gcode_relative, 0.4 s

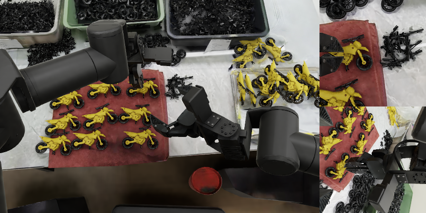R 425 58 164, 53 66 -53, 77 -63 0, 108. L 526 145 47, 1 -12 -99, -100 -1 0, 10. Camera 160 50 829, 34 2 -94, 7 -100 0

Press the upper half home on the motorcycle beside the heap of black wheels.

T1 G91 G1 X0.0 Y0.0 Z0.0 A0.0 B0.0 C0.0 S108.0
T2 G91 G1 X-0.2 Y-6.9 Z-6.0 A-0.2 B0.0 C-0.5 S0.0
